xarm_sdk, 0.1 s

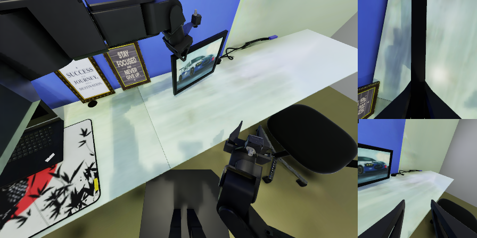R 359 -187 202, 89 -44 9, -45 -86 24, 44. L 674 8 234, 28 -27 -92, -79 -60 -6, 15. Base. Camera 219 25 495, 50 1 -86, 0 -100 -1
right.set_servo_cartesian([359.1, -187.3, 201.8, 70.7, -75.0, 82.3])
right.set_gripper_position(375)
left.set_servo_cartesian([673.6, 8.3, 233.6, -176.2, -22.3, -54.2])
left.set_gripper_position(126)
base.move(0.0, 0.0, 0.0)

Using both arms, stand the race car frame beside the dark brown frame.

right.set_servo_cartesian([359.1, -187.0, 202.0, 70.3, -75.0, 82.7])
right.set_gripper_position(379)
left.set_servo_cartesian([693.3, 30.1, 230.0, -173.6, -21.5, -58.0])
left.set_gripper_position(0)
